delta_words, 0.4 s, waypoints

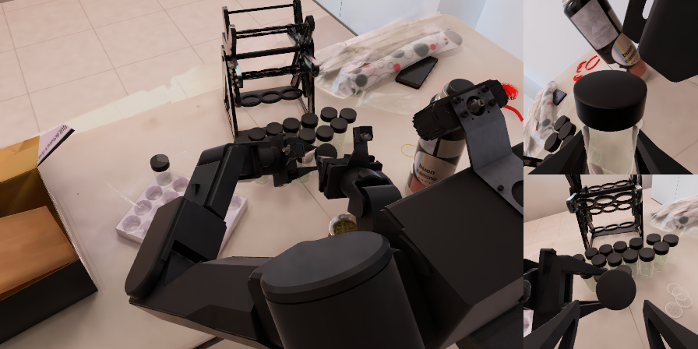R 137 654 597, -29 36 89, 95 18 24, 56. L 111 710 654, 93 23 28, 12 54 -83, 37. Camera 897, 0 76 65, 100 0 0

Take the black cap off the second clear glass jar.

R left 8 down 14 away 34 tipaway 1 tipright 1 open 1 L left 3 up 1 near 1 tipaway 0 close 37
